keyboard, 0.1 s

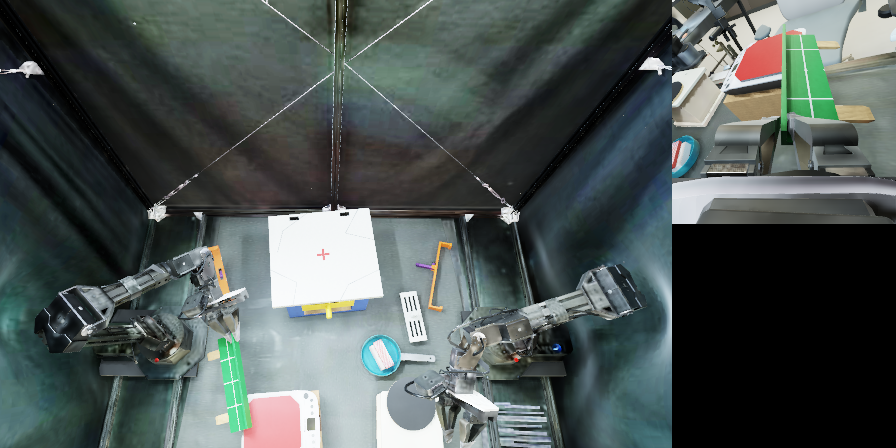R 259 932 -25, -20 42 -88, 40 -79 -47, 34. L -233 1044 202, 37 42 -83, -90 37 -22, 5. Camera 1238, 2 90 45, 100 -2 0

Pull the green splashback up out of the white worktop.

L> a2 f7 s7 e2 j1 x5
